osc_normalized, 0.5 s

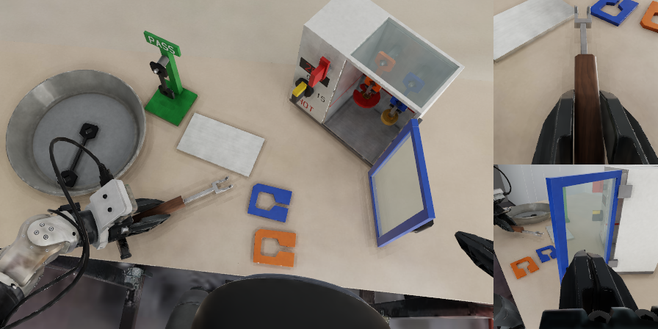R 218 -216 159, 51 86 -10, 86 -51 -1, 0. L 206 196 35, 50 -69 -53, -81 -58 0, 18. Camera 72 32 681, 34 7 -94, 19 -98 0

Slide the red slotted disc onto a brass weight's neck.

[0.000, 0.000, 0.000, 0.000, 0.000, 0.000, 1.00, -0.002, -0.006, -0.080, -0.001, 0.003, 0.003, 1.00]
